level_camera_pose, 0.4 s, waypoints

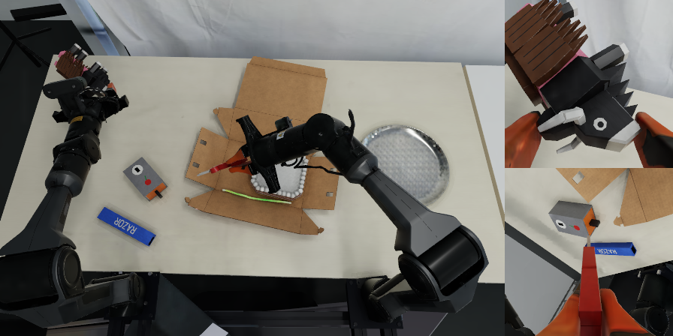R -40 642 266, -75 67 2, 40 47 -79, 12. L -378 654 456, -18 40 90, 97 -6 22, 69. Camera 885, 0 93 37, 100 0 0
R490661316425567502540547421012 L405663364482540590597494522069

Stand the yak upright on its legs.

R490661316425567501540547421000 L415678364492570571595528484028
